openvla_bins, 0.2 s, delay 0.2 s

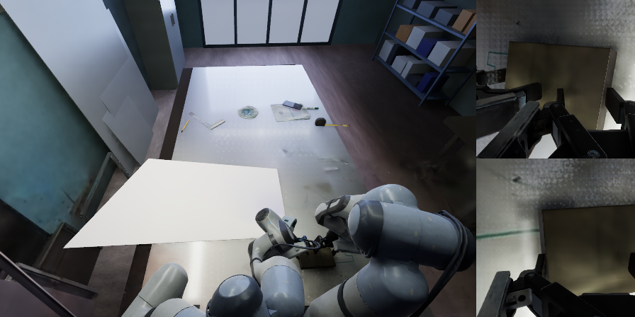R 402 450 1050, -24 83 51, -97 -18 -17, 88. L 300 448 1041, 60 66 45, -80 53 27, 49. Camera 1109, -1 -68 -73

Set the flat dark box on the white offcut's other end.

121 117 126 128 127 127 255 121 116 124 128 128 128 141
